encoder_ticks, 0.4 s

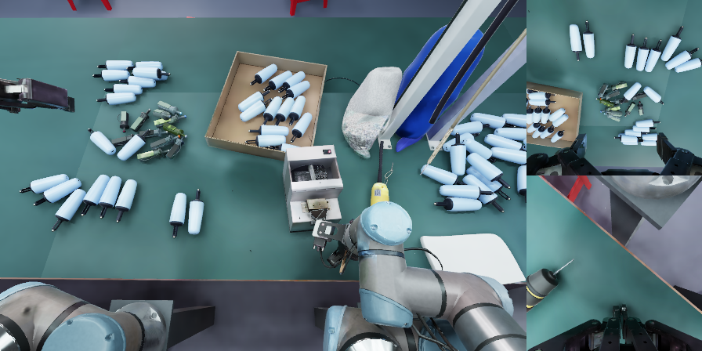R joints 84 -118 160 -132 -90 -45, 206 -208 14, 0 0 -100, -63 77 0, 4. L joints 71 -126 113 -104 -82 -16, 376 370 414, 48 -2 -88, 1 100 -2, 88. Camera 86 0 757, 43 1 -90, 1 -100 -1
3004,711,3866,548,1021,1540,4,2855,613,3328,870,1114,1863,88

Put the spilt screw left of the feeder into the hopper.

3006,650,3829,646,1021,1550,0,2855,613,3328,870,1114,1863,88
